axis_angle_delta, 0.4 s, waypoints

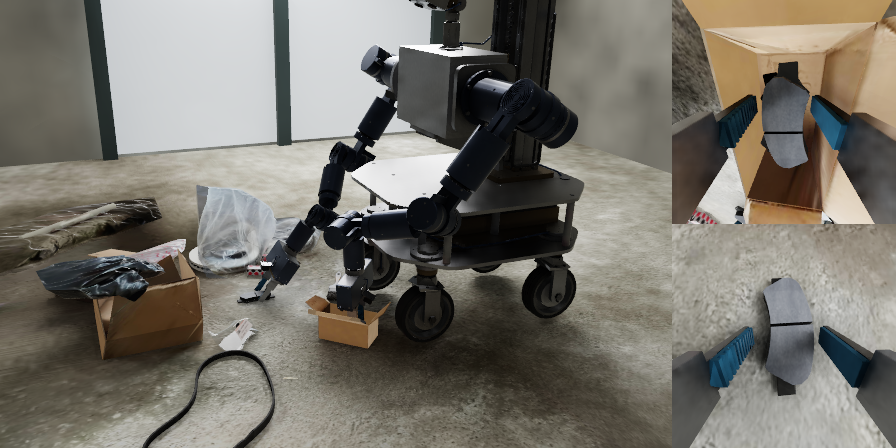R 480 -256 20, 58 -7 -81, -7 -100 4, 61. L 288 77 52, -8 -7 -99, 68 73 -11, 51. Camera 910 1612 944, -32 -88 -34, -94 34 0

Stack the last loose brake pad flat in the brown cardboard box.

right position: 0.7 -0.4 0.1; rotation: 0.11 -0.16 0.98 2.1; gripper: 0.0
left position: 0.0 0.0 0.0; gripper: 5.0
